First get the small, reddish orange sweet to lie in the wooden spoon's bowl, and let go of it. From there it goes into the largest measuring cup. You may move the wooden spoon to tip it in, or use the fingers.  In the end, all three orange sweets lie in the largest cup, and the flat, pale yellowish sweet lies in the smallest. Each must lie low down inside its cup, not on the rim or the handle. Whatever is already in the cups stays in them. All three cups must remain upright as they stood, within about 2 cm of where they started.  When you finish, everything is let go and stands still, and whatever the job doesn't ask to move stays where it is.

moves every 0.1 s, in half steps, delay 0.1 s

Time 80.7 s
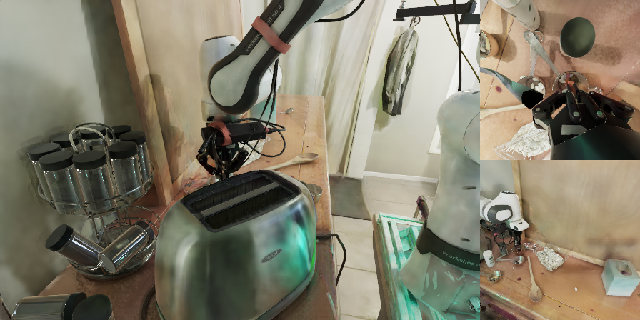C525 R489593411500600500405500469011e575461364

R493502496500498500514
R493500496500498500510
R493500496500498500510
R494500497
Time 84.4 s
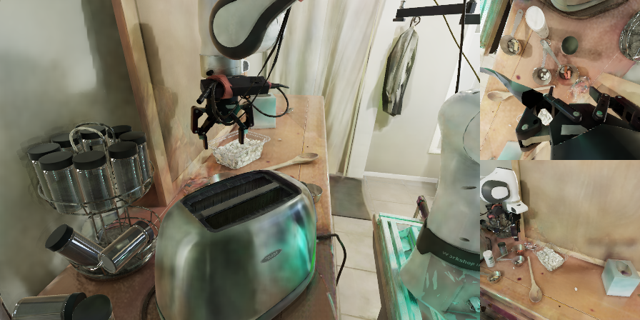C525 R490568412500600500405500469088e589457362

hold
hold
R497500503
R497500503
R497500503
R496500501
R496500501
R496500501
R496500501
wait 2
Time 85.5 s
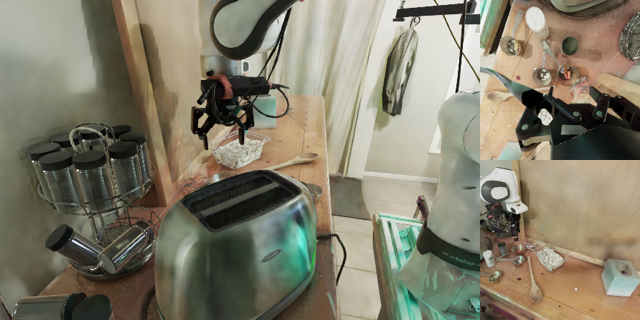C525 R490568412500600500405500469088e589457362

hold
hold
hold
hold
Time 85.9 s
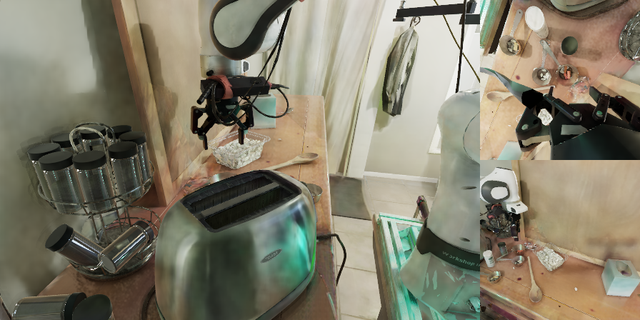C525 R489568412499600500405499469088e589457362

hold
hold
hold
hold
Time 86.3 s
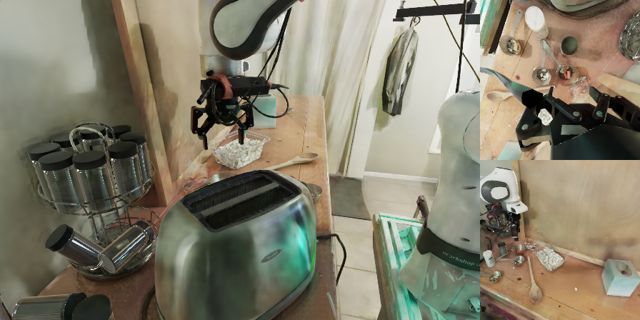C525 R489568412499600500405499469088e589457362

hold
hold
hold
hold
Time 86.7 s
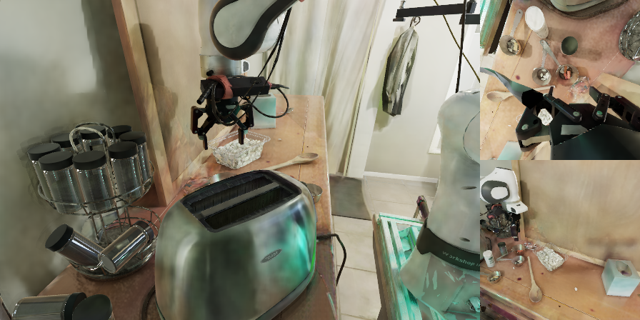C525 R489568412499600500405499469088e589457362

done
